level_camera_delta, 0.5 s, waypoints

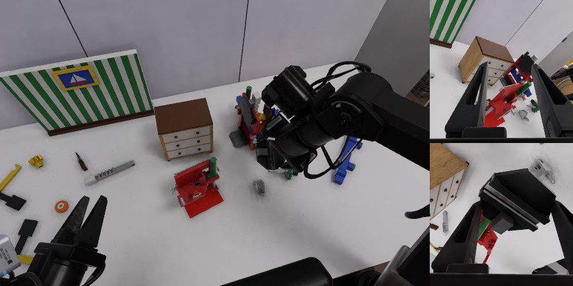R 119 506 288, -23 94 26, 66 35 -67, 66. L -187 410 143, 20 0 98, 79 -59 -17, 41. Camera 663, 0 85 52, 100 0 0

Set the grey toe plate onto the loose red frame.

R426451459511482520459 L595501526498516481500
